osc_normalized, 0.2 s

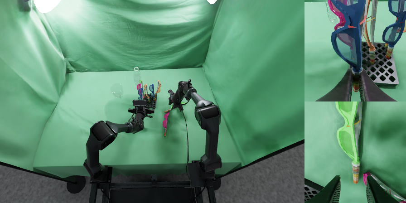R 394 -148 60, -2 25 -97, -90 -42 -9, 28. L 396 50 80, 88 -7 -47, -8 -100 1, 9. Camera -170 -18 1026, 53 0 -85, -2 -100 -2

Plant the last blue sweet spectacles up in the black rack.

[0.000, 0.000, 0.000, 0.000, 0.000, 0.000, 0.43, 0.110, 0.005, -0.046, 0.001, 0.000, 0.042, 1.00]
